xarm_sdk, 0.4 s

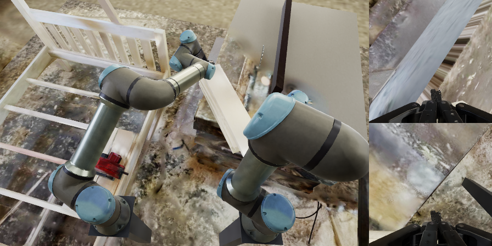R 387 -349 23, -2 20 -98, -93 -36 -6, 0. L 796 -107 23, 8 -43 -90, 33 -84 43, 0. Camera -153 -3 987, 53 2 -85, 4 -100 0
right.set_servo_cartesian([386.8, -348.8, 23.4, -176.5, 11.2, -68.1])
right.set_gripper_position(0)
left.set_servo_cartesian([796.3, -107.0, 22.7, 154.5, 4.2, 19.4])
left.set_gripper_position(4)

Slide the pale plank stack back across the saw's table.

right.set_servo_cartesian([386.8, -349.2, 22.4, -177.0, 11.6, -68.2])
left.set_servo_cartesian([787.7, -112.2, 25.1, 154.4, 4.2, 19.3])
left.set_gripper_position(2)
